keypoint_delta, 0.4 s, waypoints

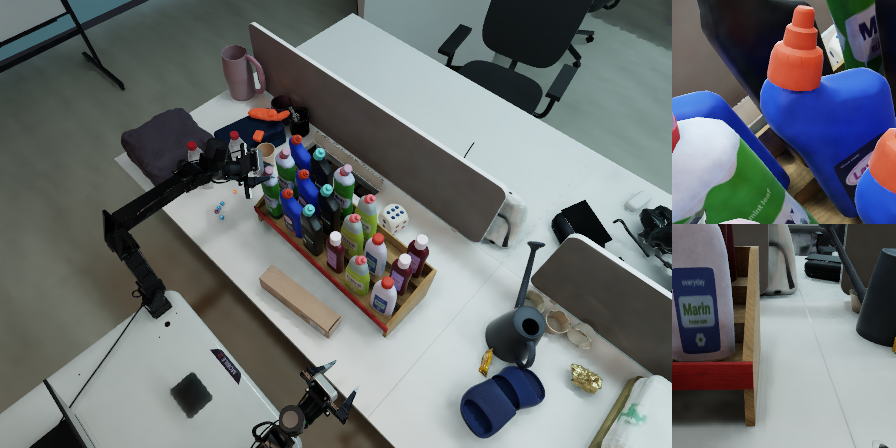R 28 1190 262, 73 3 68, 68 -2 -73, 88. L -198 1039 836, 86 41 30, 13 39 -91, 35. Camera 1364, 0 85 53, 100 -1 0

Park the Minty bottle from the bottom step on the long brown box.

R500500500 L501492501495483536504510472
